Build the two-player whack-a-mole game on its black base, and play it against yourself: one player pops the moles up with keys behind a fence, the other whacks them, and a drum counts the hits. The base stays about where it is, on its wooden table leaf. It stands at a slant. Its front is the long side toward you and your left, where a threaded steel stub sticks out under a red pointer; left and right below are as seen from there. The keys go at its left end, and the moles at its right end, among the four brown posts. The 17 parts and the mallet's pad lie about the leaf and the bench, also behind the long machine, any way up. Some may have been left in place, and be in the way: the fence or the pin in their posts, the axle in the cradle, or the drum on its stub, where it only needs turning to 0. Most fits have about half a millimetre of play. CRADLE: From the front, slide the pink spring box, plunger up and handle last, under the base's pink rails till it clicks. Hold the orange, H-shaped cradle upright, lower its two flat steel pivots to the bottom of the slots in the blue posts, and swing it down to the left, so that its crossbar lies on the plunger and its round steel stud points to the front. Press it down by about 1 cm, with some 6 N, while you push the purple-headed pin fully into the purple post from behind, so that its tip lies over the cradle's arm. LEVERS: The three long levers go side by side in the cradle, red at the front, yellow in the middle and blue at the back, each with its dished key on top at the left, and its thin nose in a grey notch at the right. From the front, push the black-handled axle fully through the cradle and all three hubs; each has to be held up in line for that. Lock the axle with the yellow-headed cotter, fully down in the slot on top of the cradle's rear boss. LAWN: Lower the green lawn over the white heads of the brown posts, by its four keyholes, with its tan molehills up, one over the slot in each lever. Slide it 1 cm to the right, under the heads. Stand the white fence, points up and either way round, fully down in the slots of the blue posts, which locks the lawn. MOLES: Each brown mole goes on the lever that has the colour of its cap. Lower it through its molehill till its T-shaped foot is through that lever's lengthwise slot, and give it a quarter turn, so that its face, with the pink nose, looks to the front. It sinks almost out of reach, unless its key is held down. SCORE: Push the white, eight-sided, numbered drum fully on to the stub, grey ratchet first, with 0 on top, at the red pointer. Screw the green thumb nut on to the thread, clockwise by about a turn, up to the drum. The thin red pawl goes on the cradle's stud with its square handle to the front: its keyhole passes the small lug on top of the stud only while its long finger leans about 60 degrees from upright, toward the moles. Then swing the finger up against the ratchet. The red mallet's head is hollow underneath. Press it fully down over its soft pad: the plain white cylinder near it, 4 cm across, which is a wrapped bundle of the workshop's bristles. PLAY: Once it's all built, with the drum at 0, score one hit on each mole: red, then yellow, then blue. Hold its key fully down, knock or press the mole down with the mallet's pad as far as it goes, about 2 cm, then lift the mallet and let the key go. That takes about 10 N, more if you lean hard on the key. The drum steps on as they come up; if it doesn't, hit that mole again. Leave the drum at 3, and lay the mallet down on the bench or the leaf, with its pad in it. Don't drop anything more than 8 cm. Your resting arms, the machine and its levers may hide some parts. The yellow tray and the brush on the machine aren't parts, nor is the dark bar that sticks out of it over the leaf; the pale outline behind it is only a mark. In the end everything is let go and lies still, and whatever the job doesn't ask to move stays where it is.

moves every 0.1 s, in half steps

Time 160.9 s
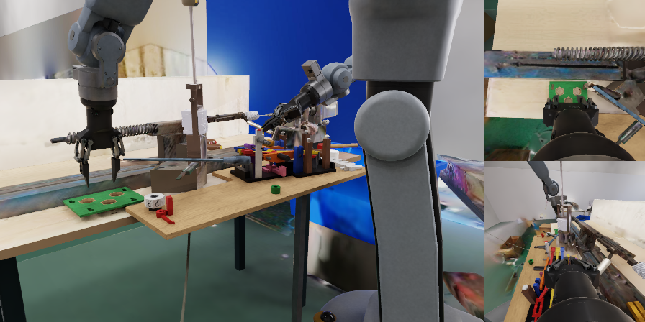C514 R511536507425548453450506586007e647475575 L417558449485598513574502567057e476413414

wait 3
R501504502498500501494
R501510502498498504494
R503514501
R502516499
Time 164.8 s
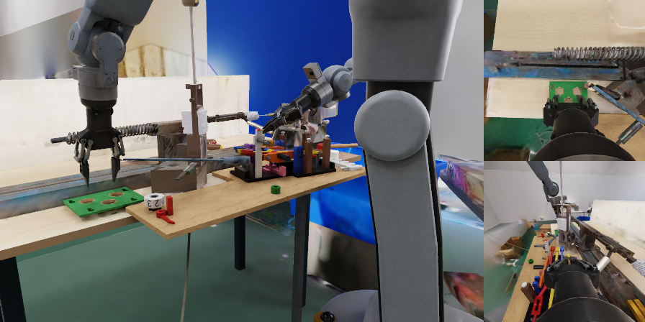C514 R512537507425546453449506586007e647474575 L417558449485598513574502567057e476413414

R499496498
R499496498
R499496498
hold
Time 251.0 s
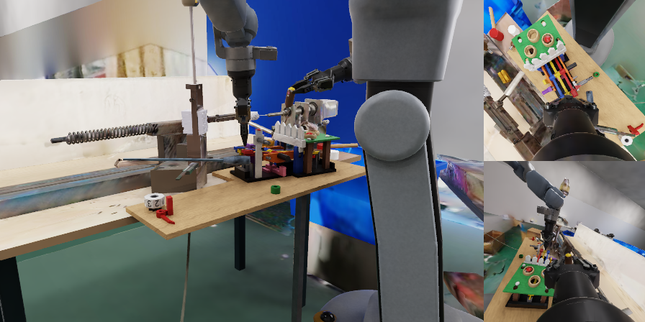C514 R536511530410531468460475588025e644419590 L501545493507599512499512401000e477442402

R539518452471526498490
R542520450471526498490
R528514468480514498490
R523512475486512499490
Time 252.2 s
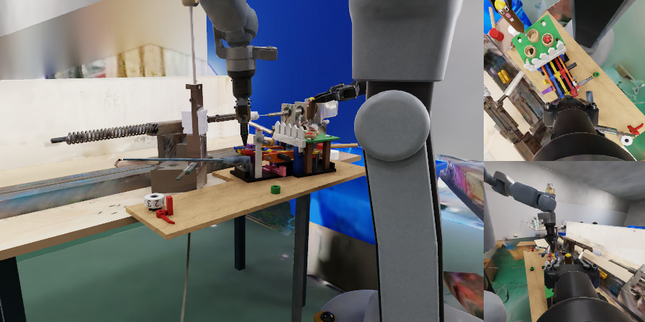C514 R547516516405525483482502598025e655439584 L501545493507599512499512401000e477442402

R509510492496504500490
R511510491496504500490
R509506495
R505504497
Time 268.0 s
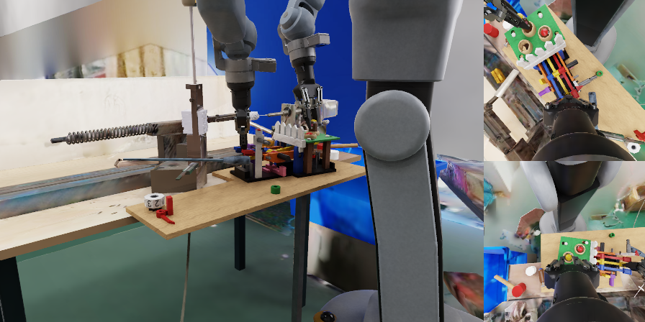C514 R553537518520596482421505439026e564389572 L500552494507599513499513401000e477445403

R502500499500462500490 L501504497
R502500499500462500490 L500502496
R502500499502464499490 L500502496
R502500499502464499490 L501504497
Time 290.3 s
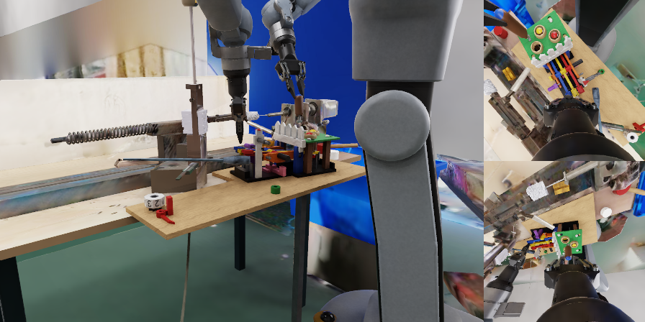C514 R533518525513581443595505530025e590399590 L498545499507599512499512401000e476440407

R491512489508486502490
R492512491508488502490
R490512492508490502490
R490510492506490503490
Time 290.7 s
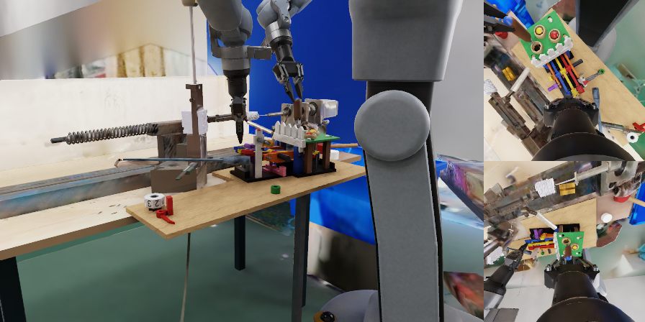C514 R532520523517585450592504538025e583398587 L498545499507599512499512401000e476440407

R492510491506490503490
R493508492505492501490
R496504493
R496502498
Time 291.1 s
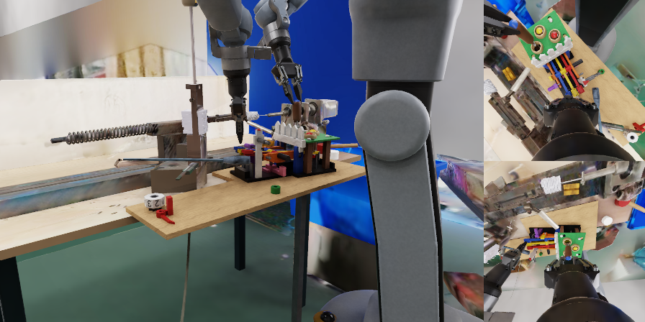C514 R531522522519586453590503543025e580397586 L498545499507599512499512401000e476440407

R496500500e503508505
R496500500e503508505
hold
hold
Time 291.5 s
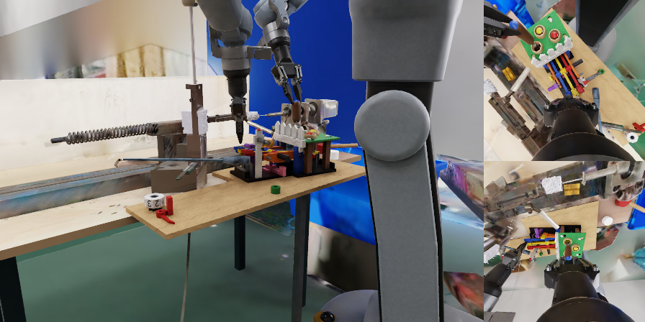C514 R531522522519586453590504543025e579398586 L498545499507599512499512401000e476440407

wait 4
R500526500
R498550501497500502490
R502536499
R503518501
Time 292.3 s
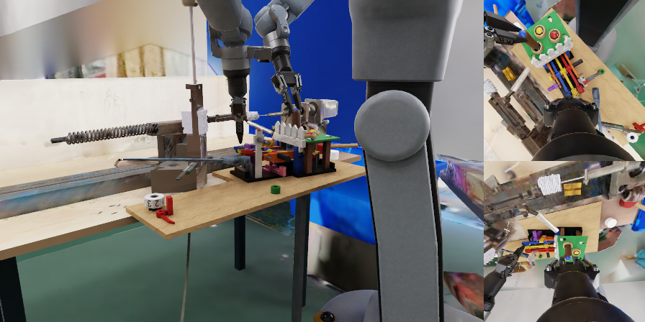C514 R531528522518586452590505543025e578402587 L498545499507599512499512401000e476440407

R499510498
R501514497
R501514497
R499514498
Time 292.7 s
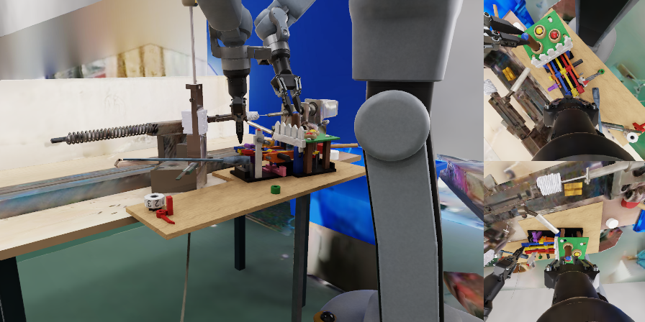C514 R531530522518586452590505542025e577404587 L498545499507599512499512401000e476440407

R500514500
R502522499
R502528499
R502520499e481500490
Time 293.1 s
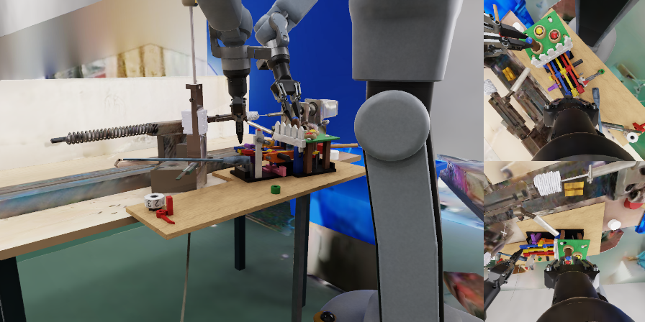C514 R531534522518586452590505542025e575406587 L498545499507599512499512401000e476440407

R502516499e482496489
R500514500
R500516500
R502516499
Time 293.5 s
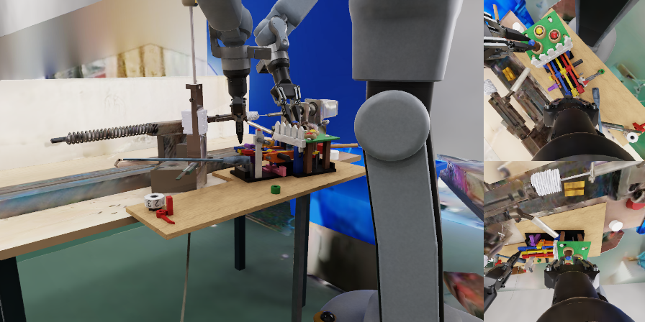C514 R530537522518586452590505542025e573406586 L498545499507599512499512401000e476440407

R502514499
R502512499
R500510500
R502510499e486496492
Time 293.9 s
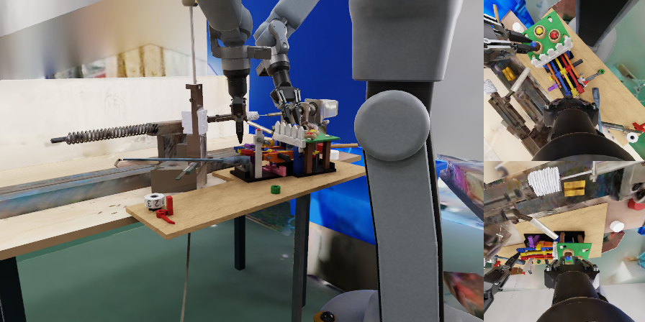C514 R530539522518586452590505542025e572407586 L498545499507599512499512401000e476440407

R502506499e488494491
hold
hold
hold
L500506500497500499500
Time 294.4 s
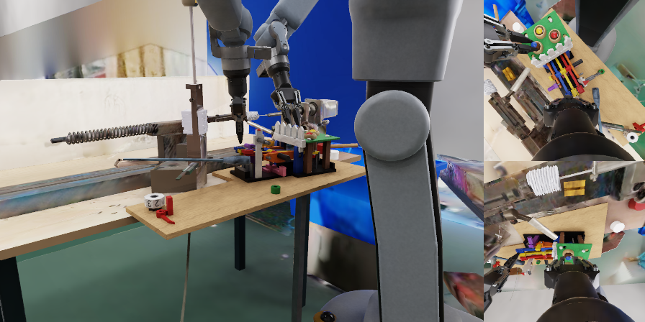C514 R531540522518586452590505543025e571406585 L498545499507599512499512401000e476440407

L500514500
L499520498
L500522496
L499514498
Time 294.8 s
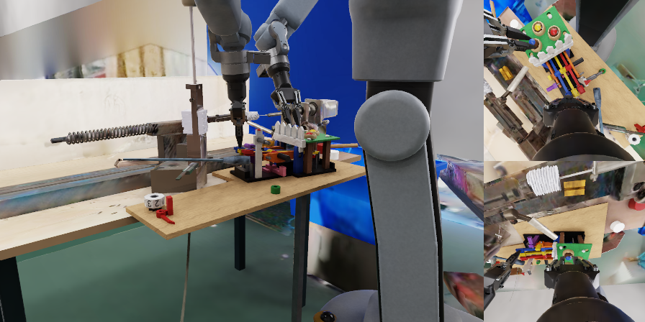C514 R531540522518586452590505543025e570406585 L497548499508599511499511401000e476441409

L499512498
L499514498
Re492492493 L501514497
R500500500500514500490e507490500 L502508499
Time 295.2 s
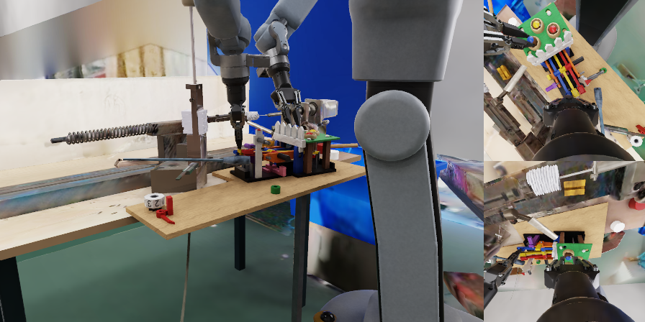C514 R530540522517586451591505541025e571406585 L497550499508599511499511401000e476442409

R500500500502530499490
R503500501500536500490
R502498499500536500490
R502498499500536500490
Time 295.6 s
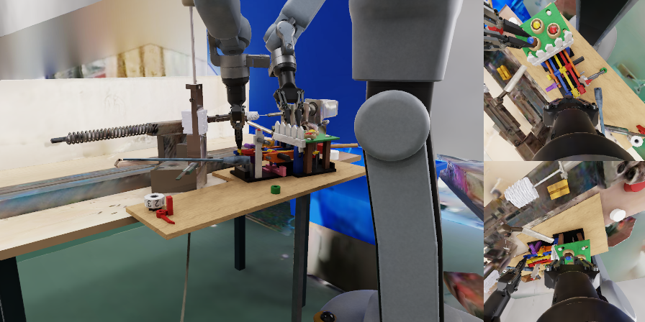C514 R530540523505586449598505517025e578405588 L497550499508599511499511401000e476442409

R503500501500534500490
R503500501498536501490
R503500501500536500490
R503500498500536500490
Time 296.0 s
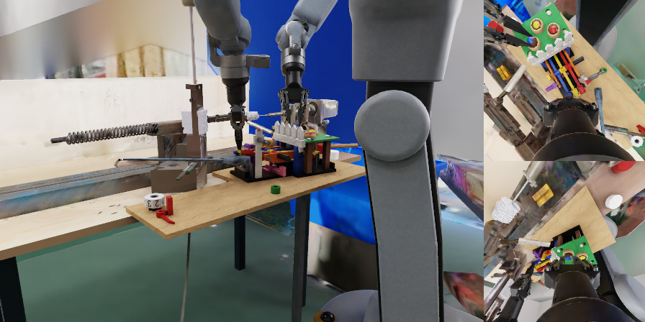C514 R531540524493586449600505494025e586406591 L497550499508599511499511401000e476442409

R502500499500536500490
R503498501500536500490
R503498501500534500490
R503500498498534501490
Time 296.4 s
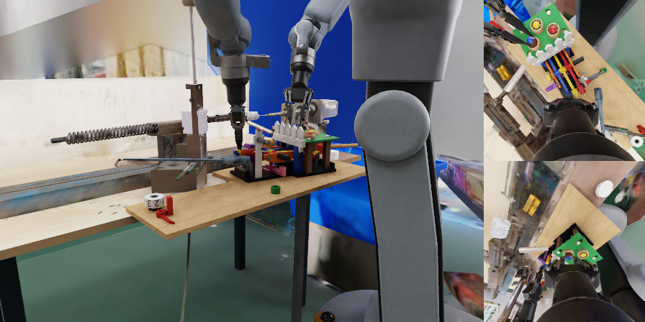C514 R532539525478586453594505466025e596408594 L497550499508599511499511401000e476442409

R502500499498536501490
R502500499500536500490
R502500499500536500490e536512507
R503500501500536500490
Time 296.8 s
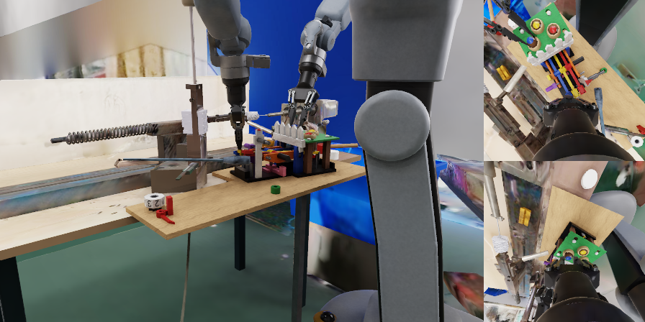C514 R533539526467586460582505443025e605411595 L497550499508599511499511401000e476442409

R503500501500536500490
R502500499500536500490
R502500499500534500490
R503500501500534500490
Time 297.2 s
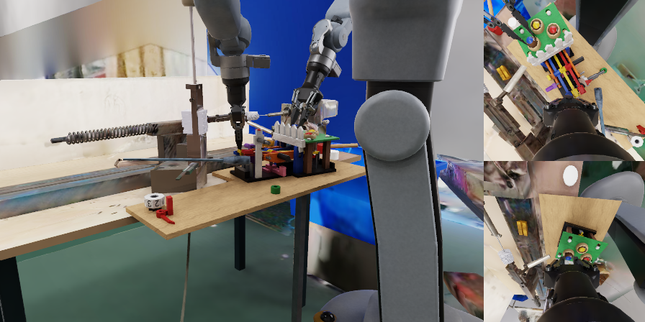C514 R534539526458585470564505423025e611415596 L497550499508599511499511401000e476442409

R503500501500536500490
R503500501500536500490
R503500501500536500490
R502500499500520500490
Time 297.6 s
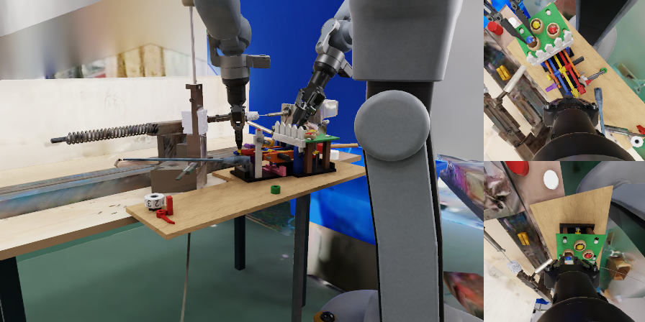C514 R536539526452585481544505410025e613420597 L497550499508599511499511401000e476442409

hold
hold
hold
R498500501500500500515
R498500501500500500515
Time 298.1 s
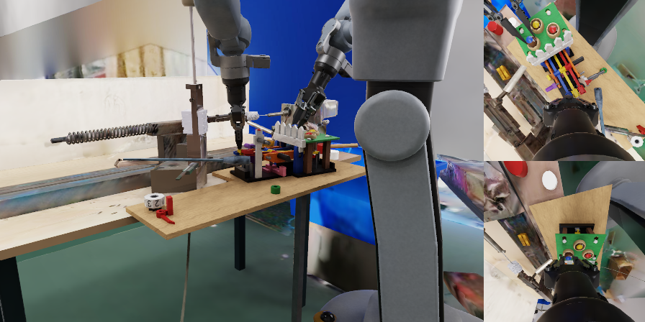C514 R536539526451585482543505410030e613420597 L497550499508599511499511401000e476442409

R498500501500500500513
R500500500500500500505
hold
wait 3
L500488500
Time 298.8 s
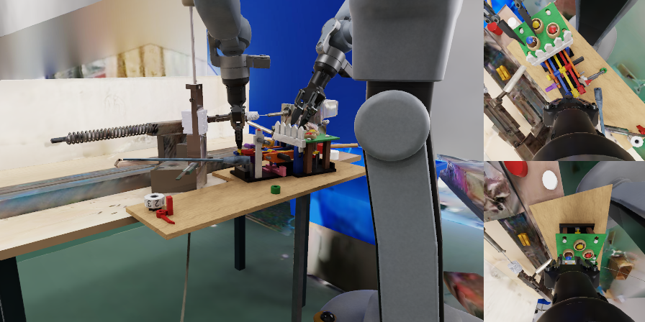C514 R536539526451585482543505410038e613420597 L497550499508599511499511401000e476442409

L500476500
R506488503 L499468503
R514476508 L499466505
R517470506 L510458485498496501500
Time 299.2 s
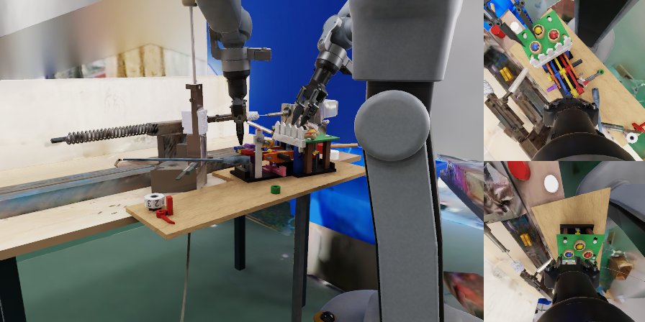C514 R538537528451586482543505410038e619420596 L498545498508599510500510401000e476440408

R515470503 L522450466
R510478501 L522458471501498502500
R504488500 L512460465499496503540
L505454453497494502540
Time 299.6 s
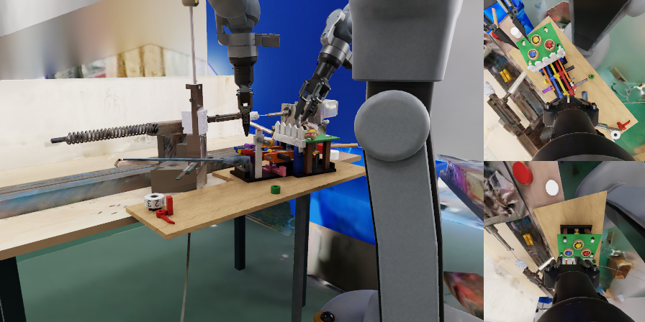C514 R539533529451585482543505410038e626420595 L502537490507599508503508400018e476435401

L501450446497494502540
L501466469499496503532
L493472467499496503520
L485470451498492504511
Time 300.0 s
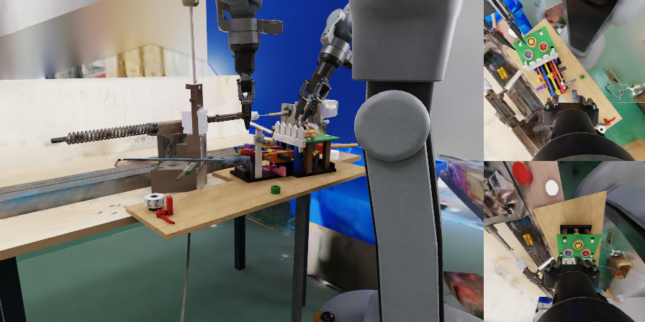C514 R539533528451585482543505410038e626420595 L501530481505600506507506400058e478431393

L480464438497490506500e520462440
L489476462499496503500e514464464
L482480462498494504500
Re491492501 L470482448497490506500
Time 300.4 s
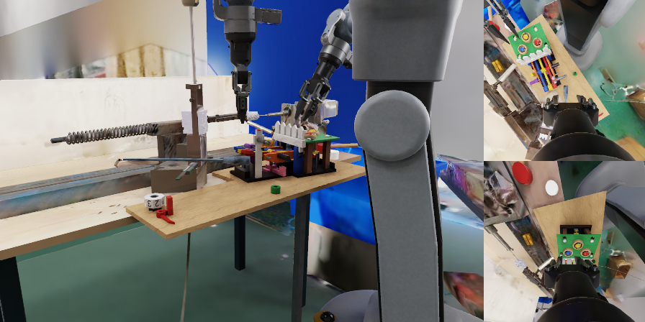C514 R540533528451585482543505410038e626420595 L497525471502600504512504401060e481426384

Re491492501 L464478438497488506500
L479486459498492504500
L471490466497490506500
L458494455496488509500e520476470
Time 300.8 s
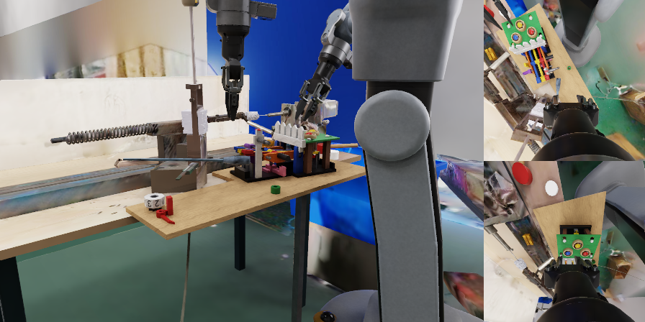C514 R540533528451585482543505410038e626419595 L491523462498600501519502402060e485424376

L446492448497484511500e524474463
L465492467498490508500
L461502477498488508500
L445512474497484511500
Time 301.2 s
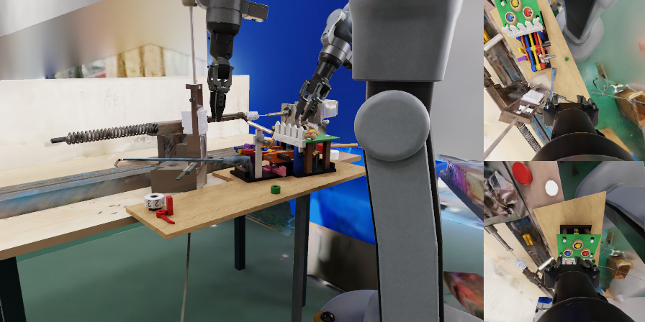C514 R540533528451585482543505410038e625419595 L482523455491600498527501404060e488421371

L432516468496480514500
L456510480498488508500e501486502
L461518481497490506500e499488505
L444526479497488511500
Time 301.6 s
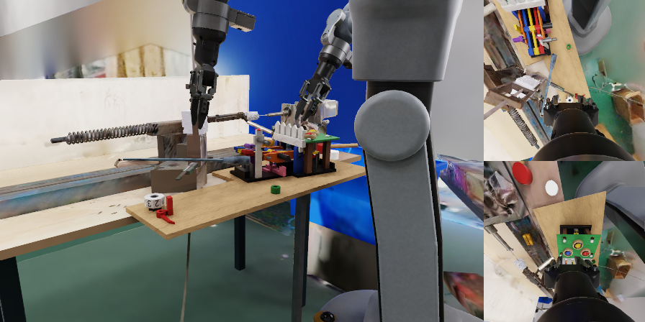C514 R540533528451585482543505410038e625419595 L472527450484599495536501407060e489420371

L437536472497486511500
L463524480498490508500
L467530480499492505500
L463544476499494505500
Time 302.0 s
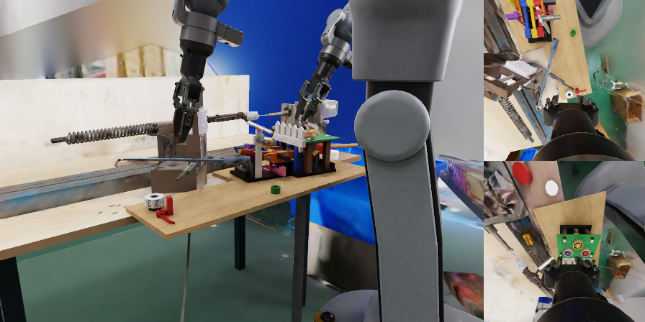C514 R540533528451585482543505410038e625419595 L463533446479598493542502409060e488422371

L457556465499492505500
L472534479500494504500
L478532483
L478538485
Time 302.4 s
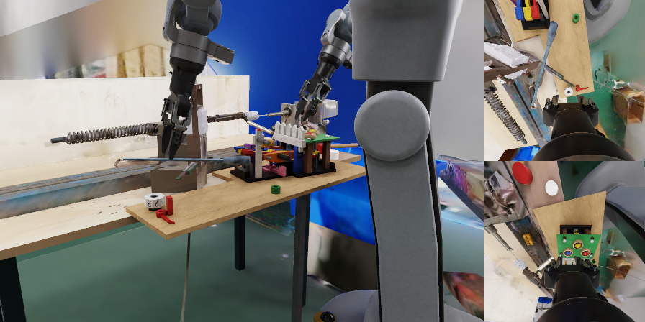C514 R540533528451585482543505410038e625419595 L458542442477597492544503410060e488425371

L481542479
L484534484
L488522491
L492518493
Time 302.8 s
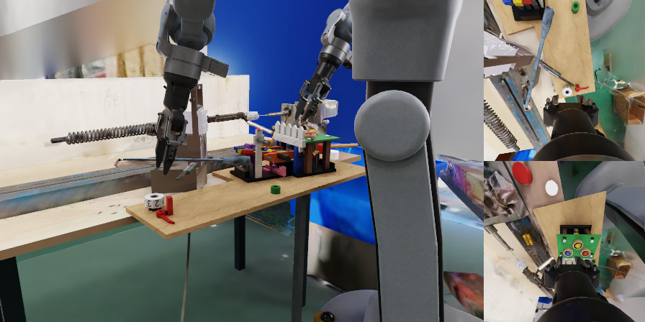C514 R540533528451585482543505410038e625419595 L455548439477597492544503410060e487427371

L491516496
L493516495
L494514497
L494514497
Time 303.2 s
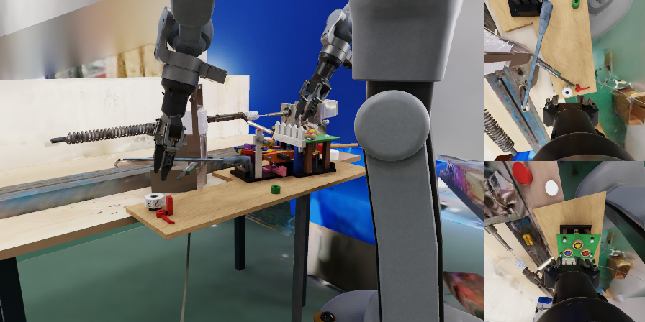C514 R540533528451585482543505410038e625419595 L454551439477597492545503410060e487428372

L494514497
L494512497
L496508498e501512497
L496502498e502510496
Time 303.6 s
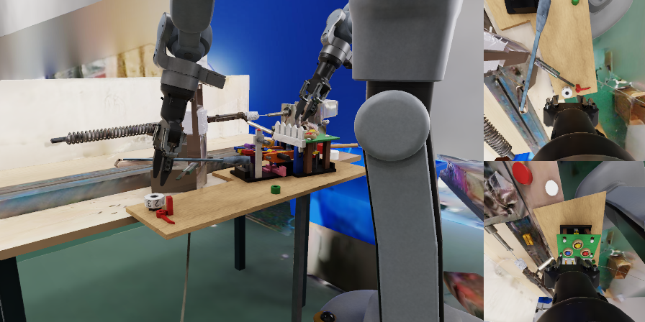C514 R540533528451585482543505410038e625419595 L454553438477597492544503410060e487429372

hold
L496498500
L496498500
L496498500
L496498500
L496498500
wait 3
L496516500
L494528501
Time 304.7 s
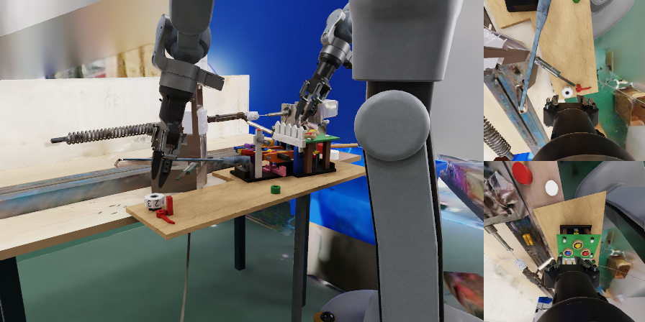C514 R540533528451585482543505410038e625419595 L453555438477597492545503411060e487430372

L497532499500498500500
L497526499
L499520498
L497516499
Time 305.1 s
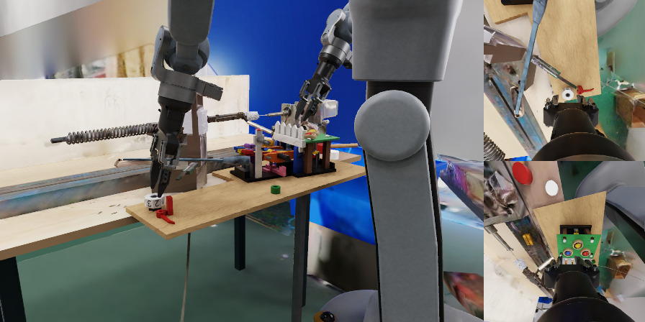C514 R540533528451585482543505410038e625419595 L452560438477597492545504411060e486433374

L497516499
L499512498
L499512498
L499514498
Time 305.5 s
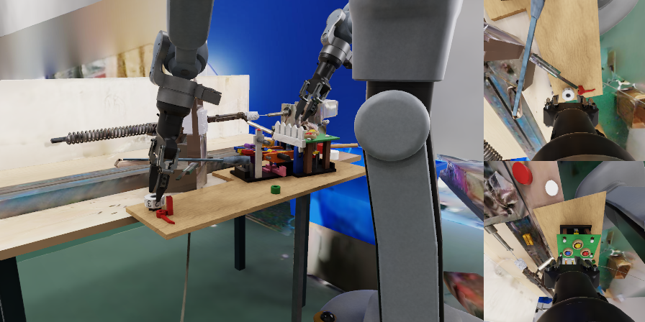C514 R540533528451585482543505410038e625419595 L451562438477597492546504411060e485434375

L502514499
L502508499499500498460
L503504501499500498460
L502502499498500501460
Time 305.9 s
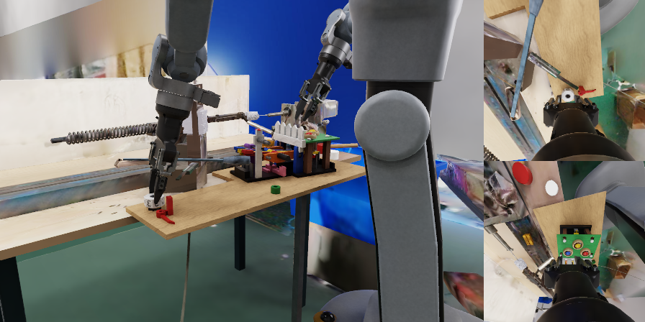C514 R540533528451585482543505410038e625419595 L451563438477597492546504411040e485434375

L503500501500500500462
L504502500499500498462
L504502500499500498462
Le502508496
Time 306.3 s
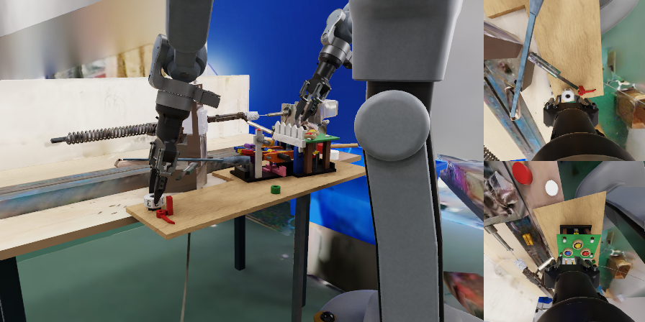C514 R540533528451585482543505410038e625419595 L451563438477597492546503411040e485434376

Le502508496
hold
hold
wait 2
L503478501
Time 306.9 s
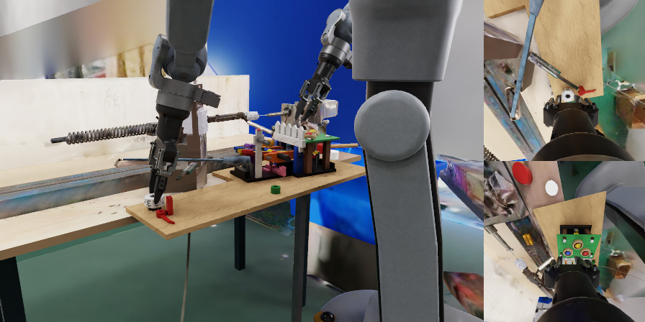C514 R540533528451585482543505410038e625419595 L451563438477597492546503411040e485435375

L503456501
L499430510512494500490
L500416516523490496490
L508410514529486495490
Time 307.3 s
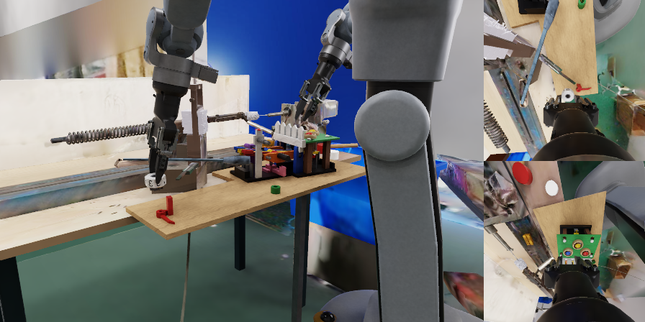C514 R540533528451585482543505410038e625419595 L452549438481598500551510415040e492431365

L513408518532482495490e567496417
L527416514533480493490e572504421
L536424509532480491490
L548436502530480492490
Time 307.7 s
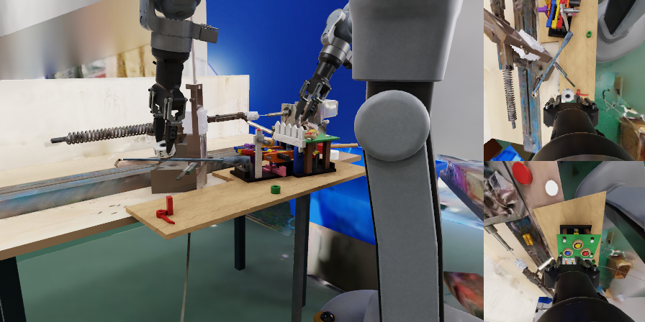C514 R540533528451585482543505410038e625419595 L458533439486597519565524427040e507430349

L551438505528480493490
L564454502525478492490
L565462504525478495490
L548478502516486495490
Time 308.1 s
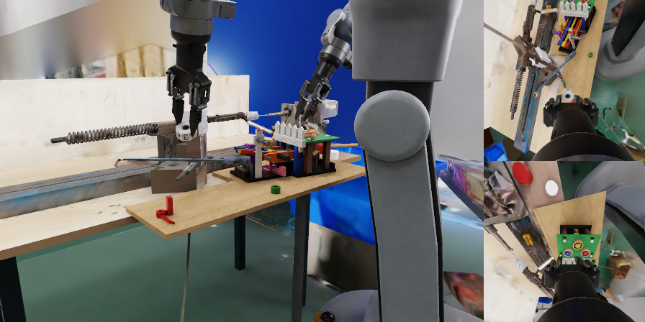C514 R540533528451585482543505410038e625419595 L470525438487593533576531443040e524431338

L548484507518486494490
L559486510525478495490
L571496510526474494490
L574504515525476492490
